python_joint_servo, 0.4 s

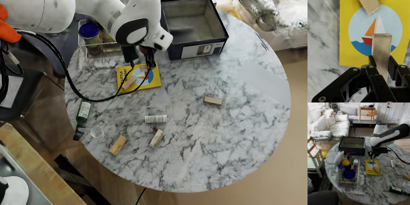R joints 12 41 -18 -91 17 133 21, 703 -32 79, 2 2 -100, 57 82 2, 24. Camera 300 -388 774, 35 29 -89, 64 -77 1
arm.servo_j([0.215, 0.722, -0.314, -1.590, 0.295, 2.315, 0.371])
arm.gripper.move(0.024)

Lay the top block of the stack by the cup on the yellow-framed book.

arm.servo_j([0.195, 0.992, -0.317, -1.204, 0.309, 2.176, 0.528])
arm.gripper.move(0.000)
